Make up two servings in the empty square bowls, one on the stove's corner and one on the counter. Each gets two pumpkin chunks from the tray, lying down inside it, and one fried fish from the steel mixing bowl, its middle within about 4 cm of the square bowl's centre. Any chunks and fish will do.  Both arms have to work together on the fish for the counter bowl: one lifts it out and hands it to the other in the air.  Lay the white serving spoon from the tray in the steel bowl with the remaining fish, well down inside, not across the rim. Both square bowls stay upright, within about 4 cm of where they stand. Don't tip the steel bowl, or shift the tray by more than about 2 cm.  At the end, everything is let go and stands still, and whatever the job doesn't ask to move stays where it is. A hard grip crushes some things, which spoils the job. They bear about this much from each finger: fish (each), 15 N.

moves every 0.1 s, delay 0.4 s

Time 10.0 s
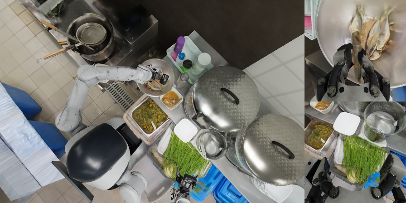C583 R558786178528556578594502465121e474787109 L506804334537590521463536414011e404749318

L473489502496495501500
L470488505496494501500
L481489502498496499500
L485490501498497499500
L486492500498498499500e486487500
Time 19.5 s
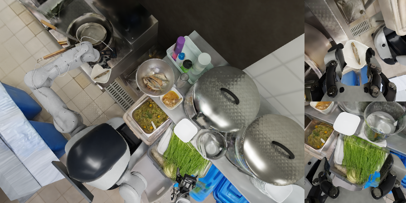C583 R558786178528556578594502465121e474787109 L420806355527596503528496404048e342734304

L573488484499518500500e566496513
L571487478500518500500e566496506
L567488474500517500500e563496500
L562488471500516500500e558496496
L554489471500514500500e552497492
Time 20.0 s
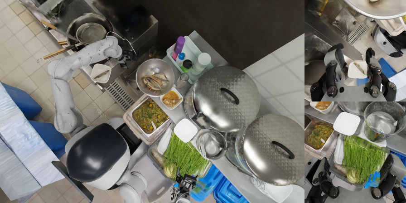C583 R558786178528556578594502465121e474787109 L459801353525596489492491401048e375733319

L545491472500512500500e544497490
L536493476500509500500e535497490
L526495482500507500500e525498492
L515497490500504500500e514499495
L506499496e505500498
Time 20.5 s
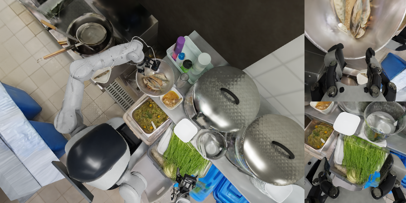C583 R558786178528556578594502465121e474787109 L488796340521596483466491407048e403731319

hold
hold
hold
hold
R500500500500500500460 L500506500
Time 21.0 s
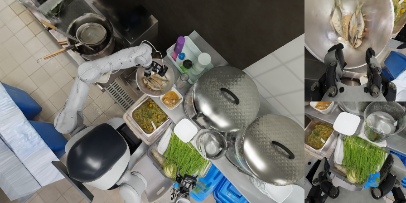C583 R558786178528556578594502465121e474787109 L499793332519596480456490411048e414730316

R500500500500500500460 L500512500
R500500500500500500460e495484488 L500516499
R500500500500500500460e493480485 L499517499500501500500e501499500
R499503498498500501467 L499517499e501497499
R500500500500500500482 L498515501
R501498501501500499495 L499515500
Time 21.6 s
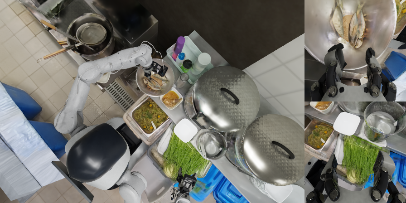C583 R558785178528555578594502465083e474787109 L499796333519596481456491411048e414731316

Re496484490 L499516499
Re495483489 L499517499
R499502499 L499516499500501500500
L499516499
L499517499
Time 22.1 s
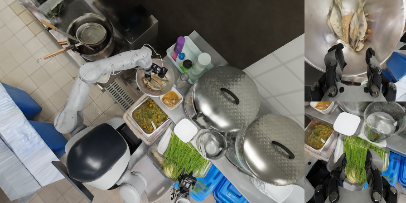C583 R558785178528555578594502465044e473783106 L499803333520596481455491411048e414732316

L499517499
L498517499
L499516499
L499511499
Re499495497 L499511499
